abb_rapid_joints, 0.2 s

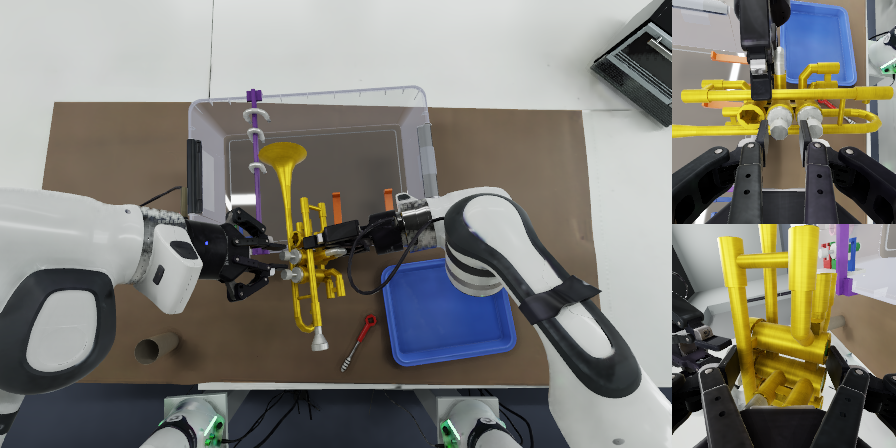R joints -1 10 23 -112 82 108 -20, 491 43 306, -20 96 -19, -14 -22 -97, 76. L joints -11 -12 -10 -110 -42 106 72, 472 94 373, -4 -63 -77, -98 -13 15, 30. Camera 460 4 891, 13 -1 -99, 1 -100 1
T_ROB_R: MoveAbsJ [-1.4,10.3,23.4,-112.3,82.3,107.6,-19.6], vmax, fine, tool0;
T_ROB_R: g_MoveTo 76.4;
T_ROB_L: MoveAbsJ [-11.0,-11.5,-10.4,-109.9,-42.3,105.9,71.6], vmax, fine, tool0;
T_ROB_L: g_MoveTo 29.6;

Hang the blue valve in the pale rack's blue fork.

T_ROB_R: MoveAbsJ [-1.2,10.3,23.4,-112.2,82.3,107.5,-19.5], vmax, fine, tool0;
T_ROB_R: g_MoveTo 36.2;
T_ROB_L: MoveAbsJ [-11.4,-11.9,-11.2,-112.0,-42.5,108.8,71.8], vmax, fine, tool0;
T_ROB_L: g_MoveTo 28.7;
